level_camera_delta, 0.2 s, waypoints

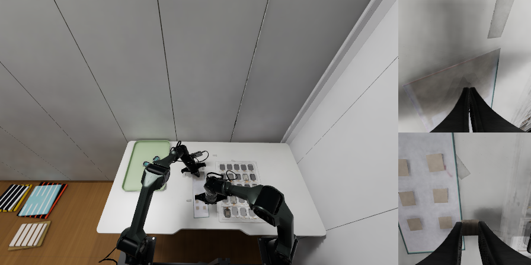R 73 925 291, 0 100 -1, 100 0 1, 15. L 10 960 467, 46 85 -26, 88 -47 5, 0. Camera 977, 1 76 65, 100 -1 0

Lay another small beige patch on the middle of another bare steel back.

R548479556501496499496 L495513496498500503500
